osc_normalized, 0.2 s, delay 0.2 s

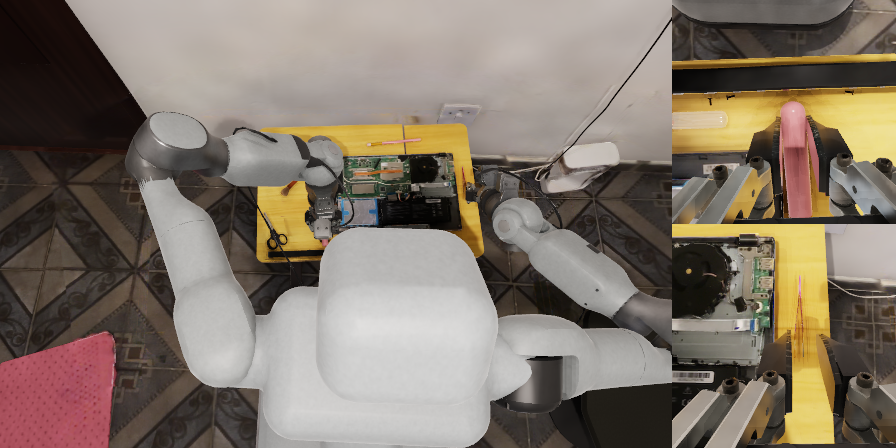R 469 -280 75, 57 6 -82, 9 -100 0, 20. L 322 99 18, -28 -3 -96, -11 99 0, 16. Camera -36 53 1285, 30 1 -95, 5 -100 0

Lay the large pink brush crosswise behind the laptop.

[0.000, 0.000, 0.000, 0.000, 0.000, 0.000, 0.61, -0.006, -0.001, 0.123, 0.001, 0.004, 0.001, 1.00]
